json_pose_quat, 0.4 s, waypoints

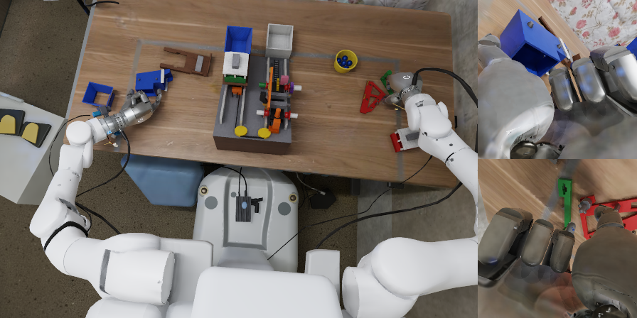R 590 -458 47, 2 -25 -97, -96 26 -9, 35, tips -63 -138 237, -60 -184 237, -29 -143 139, -8 -144 134, 11 -149 126. L 536 426 49, 99 11 -11, 11 -99 1, 84, tips -77 120 220, -78 220 221, -33 153 124, -12 156 120, 8 161 112. Camera 107 43 1037, 20 2 -98, 8 -100 0
{"right": {"position": [0.590, -0.458, 0.047], "rotation": [0.067, 0.598, -0.791, 0.108], "gripper": 0.035, "thumb": [-0.063, -0.138, 0.237], "index": [-0.060, -0.184, 0.237], "middle": [-0.029, -0.143, 0.139], "ring": [-0.008, -0.144, 0.134], "little": [0.011, -0.149, 0.126]}, "left": {"position": [0.536, 0.426, 0.049], "rotation": [0.035, -0.742, -0.045, -0.668], "gripper": 0.084, "thumb": [-0.077, 0.120, 0.220], "index": [-0.078, 0.220, 0.221], "middle": [-0.033, 0.153, 0.124], "ring": [-0.012, 0.156, 0.120], "little": [0.008, 0.161, 0.112]}}

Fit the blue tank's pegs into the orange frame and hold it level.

{"right": {"position": [0.590, -0.459, 0.047], "gripper": 0.038, "index": [-0.060, -0.183, 0.237]}, "left": {"position": [0.536, 0.424, 0.049], "rotation": [0.034, -0.744, -0.043, -0.666], "gripper": 0.083, "thumb": [-0.077, 0.121, 0.220], "index": [-0.077, 0.219, 0.221]}}
